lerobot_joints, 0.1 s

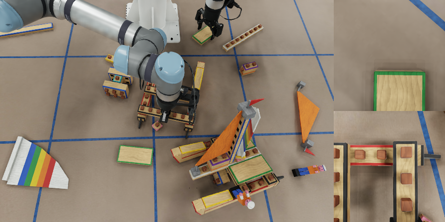R joints 33 -27 61 -83 112 -10, 525 42 57, 0 1 -100, 97 -25 0, 32. L joints 6 -90 -121 -105 -85 -224, 79 264 11, 0 0 -100, 78 63 0, 85. Camera 851 -9 816, -41 6 -91, 5 100 5
{"right_j1.pos": 32.7, "right_j2.pos": -27.4, "right_j3.pos": 60.8, "right_j4.pos": -82.7, "right_j5.pos": 112.2, "right_j6.pos": -10.0, "right_grip.pos": 36, "left_j1.pos": 6.2, "left_j2.pos": -90.1, "left_j3.pos": -121.1, "left_j4.pos": -104.8, "left_j5.pos": -85.0, "left_j6.pos": -223.9, "left_grip.pos": 97}

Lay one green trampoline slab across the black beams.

{"right_j1.pos": 32.5, "right_j2.pos": -27.3, "right_j3.pos": 60.0, "right_j4.pos": -82.1, "right_j5.pos": 112.1, "right_j6.pos": -9.9, "right_grip.pos": 0, "left_j1.pos": 6.2, "left_j2.pos": -90.1, "left_j3.pos": -121.1, "left_j4.pos": -104.8, "left_j5.pos": -85.0, "left_j6.pos": -223.9, "left_grip.pos": 98}
